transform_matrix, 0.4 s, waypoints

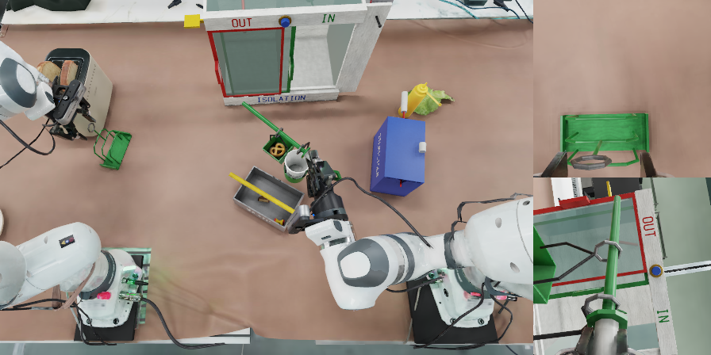R 258 -73 309, 98 20 -5, 8 -17 98, 18. L 411 588 184, -5 -18 -98, -98 22 1, 55. Camera -50 34 1037, 33 1 -94, -1 -100 -1
right matrix: -0.185 0.081 0.979 0.258 0.965 -0.174 0.196 -0.073 0.186 0.981 -0.046 0.309; gripper: 0.018
left matrix: -0.214 -0.975 -0.054 0.411 -0.959 0.220 -0.180 0.588 0.187 0.013 -0.982 0.184; gripper: 0.055

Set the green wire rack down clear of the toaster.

right matrix: -0.174 0.083 0.981 0.258 0.968 -0.167 0.186 -0.074 0.179 0.982 -0.052 0.309; gripper: 0.000
left matrix: -0.216 -0.975 -0.042 0.420 -0.954 0.220 -0.203 0.581 0.207 -0.004 -0.978 0.176
